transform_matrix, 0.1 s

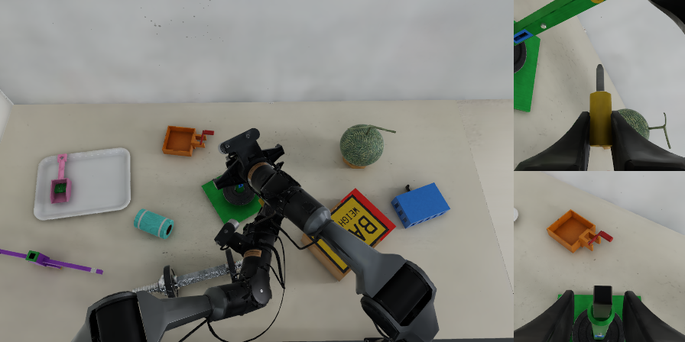R 418 27 243, 66 37 -66, 50 -87 1, 35. L 311 -39 190, 91 -19 -36, 25 -44 86, 14. Camera -2 -7 1046, 43 -1 -90, -2 -100 0
right matrix: 0.564 0.500 0.657 0.418 0.335 -0.866 0.372 0.027 0.755 0.010 -0.656 0.243; gripper: 0.035
left matrix: 0.321 0.252 0.913 0.311 0.880 -0.437 -0.189 -0.039 0.351 0.864 -0.362 0.190; gripper: 0.014

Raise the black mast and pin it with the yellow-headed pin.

right matrix: 0.561 0.491 0.666 0.425 0.322 -0.871 0.371 0.028 0.762 0.007 -0.647 0.242; gripper: 0.036
left matrix: 0.323 0.252 0.912 0.311 0.881 -0.432 -0.192 -0.039 0.346 0.866 -0.362 0.191; gripper: 0.000
